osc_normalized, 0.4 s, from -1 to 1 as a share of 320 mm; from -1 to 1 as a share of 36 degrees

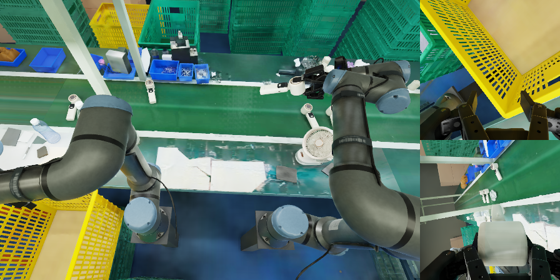R 448 -289 456, 20 88 -43, -15 -41 -90, 55. L 26 683 232, -23 -32 -92, 60 70 -39, 62. Camera -156 34 1023, 52 0 -85, 4 -100 3

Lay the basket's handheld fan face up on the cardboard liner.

[0.000, 0.000, 0.000, 0.000, 0.000, 0.000, 0.67, 0.081, -0.092, 0.080, 0.260, -0.093, 0.347, -0.71]
